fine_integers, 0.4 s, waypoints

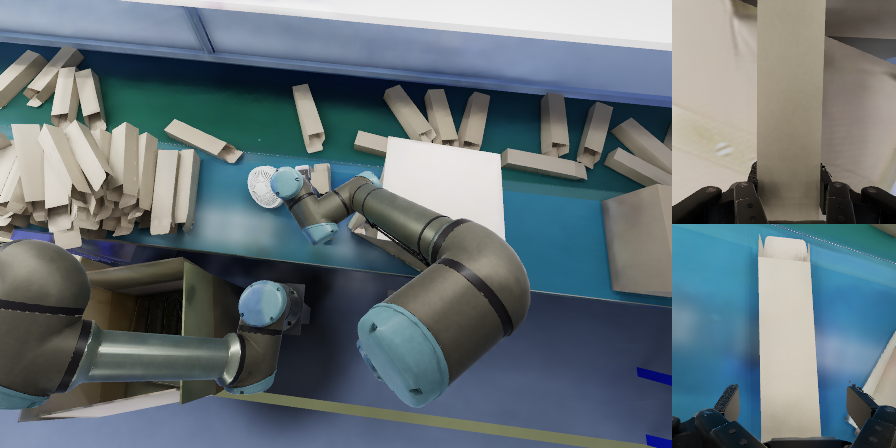R 341 118 102, 27 -16 -95, 12 -97 19, 88. L -80 1023 170, -1 4 -100, -97 -23 0, 45. Camera -40 34 972, 34 2 -94, 7 -100 1
34130,11801,10155,29298,2161,3887,8759,-7969,102314,16961,-24417,19393,513,4490

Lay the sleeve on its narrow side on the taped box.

34108,11801,10195,29301,2173,3898,8760,-8169,102301,13961,-24439,19548,496,4413
